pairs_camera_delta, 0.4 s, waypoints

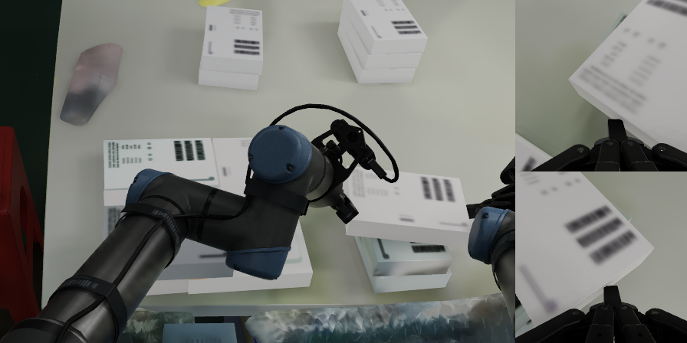R 359 67 1179, -50 12 86, 66 -59 47, 0. L 135 43 1168, 36 21 91, 58 71 -40, 0. Camera 924, 11 -72 -69

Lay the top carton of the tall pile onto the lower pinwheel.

R: position x=-2 y=-20 z=-18 rotation rx=+0.2 ry=-0.4 rz=-0.1 | L: position x=+8 y=-17 z=-20 rotation rx=+0.1 ry=+0.6 rz=+0.2 grip=-1
